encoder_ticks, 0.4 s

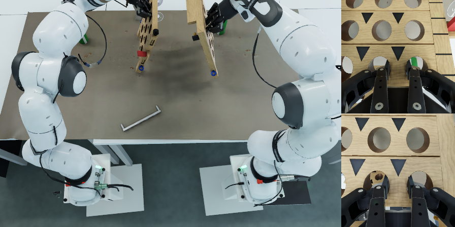R joints -25 -4 34 -111 43 109 85, 529 -152 296, -2 62 -78, -100 -2 1, 33. L joints -20 21 -4 -82 -33 112 -99, 647 76 263, 0 -55 -84, 100 1 0, 33. Camera -228 -16 1160, 39 1 -92, -1 -100 -2
1765,2004,2438,782,2541,3283,3015,33,1819,2290,2008,1111,1676,3326,924,33

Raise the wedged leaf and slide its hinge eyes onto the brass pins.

1843,2103,2498,836,2486,3410,3124,0,1819,2289,2008,1109,1675,3326,926,0
